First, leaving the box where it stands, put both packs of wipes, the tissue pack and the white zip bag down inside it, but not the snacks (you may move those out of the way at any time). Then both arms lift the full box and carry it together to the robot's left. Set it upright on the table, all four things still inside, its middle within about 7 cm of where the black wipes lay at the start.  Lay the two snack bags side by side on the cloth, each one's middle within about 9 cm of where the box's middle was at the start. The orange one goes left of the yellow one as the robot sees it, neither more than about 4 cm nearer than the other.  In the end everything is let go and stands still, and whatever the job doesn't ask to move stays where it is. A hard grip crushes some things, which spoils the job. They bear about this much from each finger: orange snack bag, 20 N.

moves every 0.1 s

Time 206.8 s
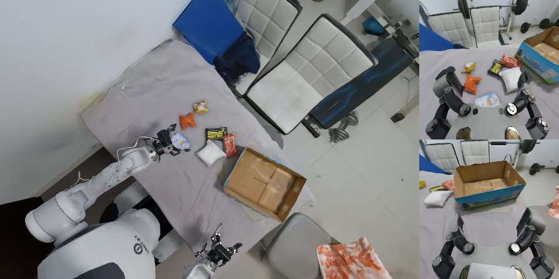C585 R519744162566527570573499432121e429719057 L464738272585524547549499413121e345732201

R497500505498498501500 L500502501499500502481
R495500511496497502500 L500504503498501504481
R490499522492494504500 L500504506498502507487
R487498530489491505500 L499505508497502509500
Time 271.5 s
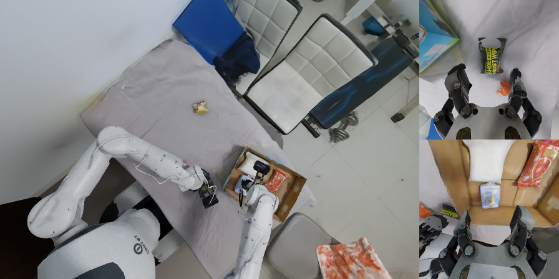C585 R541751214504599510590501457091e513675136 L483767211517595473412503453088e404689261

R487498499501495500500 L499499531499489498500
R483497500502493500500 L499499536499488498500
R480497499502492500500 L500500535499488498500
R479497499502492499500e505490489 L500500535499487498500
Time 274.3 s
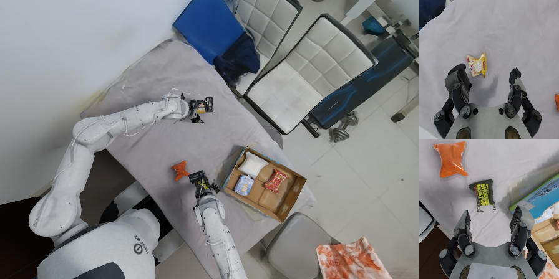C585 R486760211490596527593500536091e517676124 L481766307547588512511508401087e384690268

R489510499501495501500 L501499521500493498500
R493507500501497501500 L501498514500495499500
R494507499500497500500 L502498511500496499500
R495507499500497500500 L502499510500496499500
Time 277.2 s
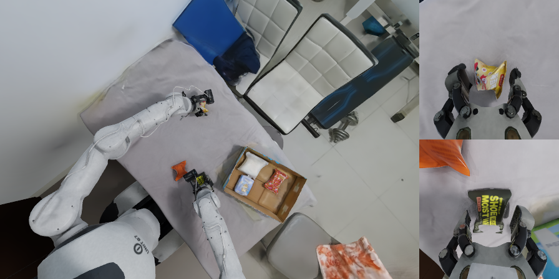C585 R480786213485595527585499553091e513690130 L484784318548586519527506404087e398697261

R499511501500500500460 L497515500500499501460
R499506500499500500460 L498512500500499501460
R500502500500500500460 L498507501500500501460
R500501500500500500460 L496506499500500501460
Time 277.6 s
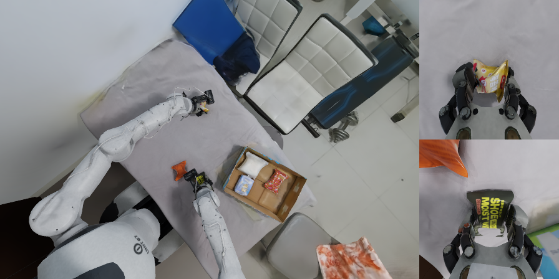C585 R480788213485595526585499553071e512691131 L484786319548585520528506404062e401698258

R500501499500500500460 L496506499500500501460
R500501499500500500460 L496506498500500501460
R500493499 L495504498
R500485499 L495502498
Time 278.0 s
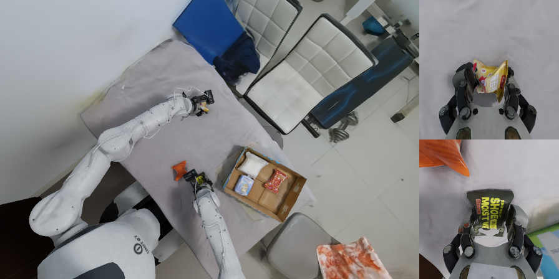C585 R479787212485595526585499553071e512690130 L484786319549585520529506404062e400698259

R501469500 L495493498
R502457502 L496484499
R502448504 L497470500500501501460
R502445503e507484489 L500459500500501500460
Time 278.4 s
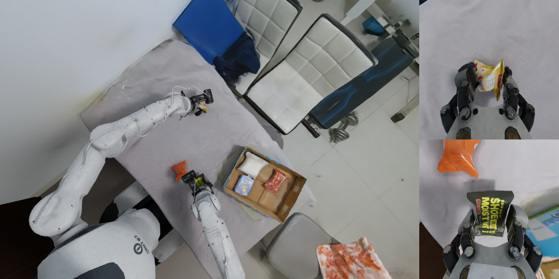C585 R480771212485596525585499553071e515684128 L482778318547586519528506404052e394695263

R502456503e505491490 L501461501500500499460
R500469503 L501470501500500500460
R500485501 L500485500500501500460e494500502
R501493502 L500494501501500500460e497503499
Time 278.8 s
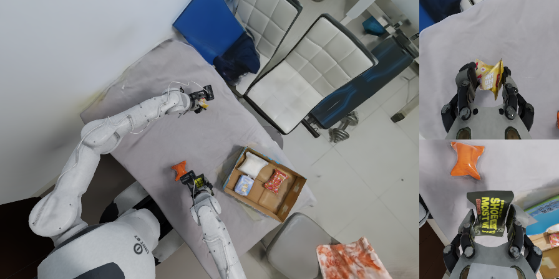C585 R480761213485595526585499553071e516681125 L483768318548586520528506404051e390692266

R501498500 L498502499
R501498500 L498502499
R501498500 L498501501
R501498500 L498501501
L498501501
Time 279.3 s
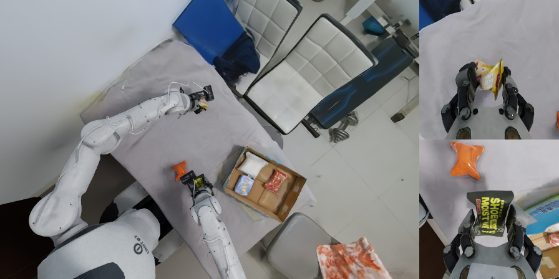C585 R480761212485595526585499553071e516681125 L483768318547586520528507404051e389693266

hold
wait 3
R504496500500502500490 L500500494500502500490
R509492499500504500490 L501500488500504500490
R519485499500507500490 L502500477500508500490
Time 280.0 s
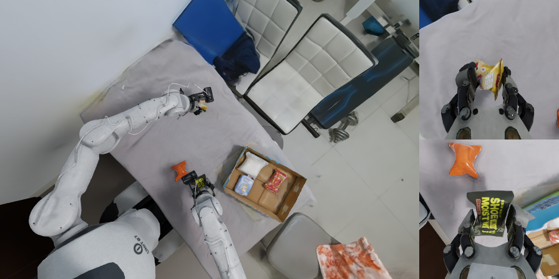C585 R482758212486595527587499550071e517680124 L483768315548586518525507403051e387693266

R526481498500510500490 L502501469500510500490
R532481499500511500490 L501501465499511500490
R533484498500511500490 L501501464499511500490
R535489498501512499490 L501500465500511500490
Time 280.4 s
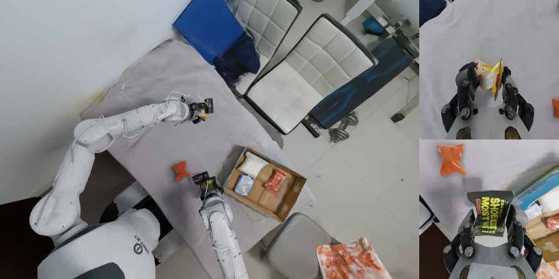C585 R494752211490595528593499536071e518677119 L483768302550586511511506401050e382693267

R536492497501512499490 L501501464500512500490
R536497496500511500490 L502501464500512500490
R537499497500511500490e501506490 L502500464500511500490
R537500497500511500490e501507491 L502500463500511500490
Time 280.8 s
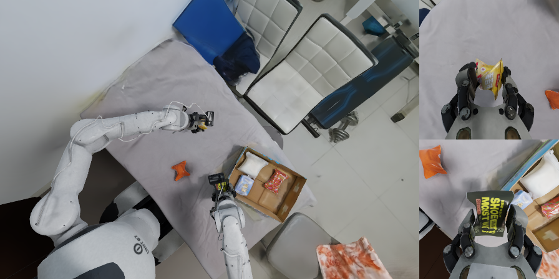C585 R508750209495595530598499522071e519677114 L483768289551586503495507400050e378693267

R535501496500511500490 L501500464500512500490
R536502496500510500490 L501501464500512500490
R536502496500511500490 L501500465500511500490e496507497
R537502496500511500490 L501500463499511500490e497508497
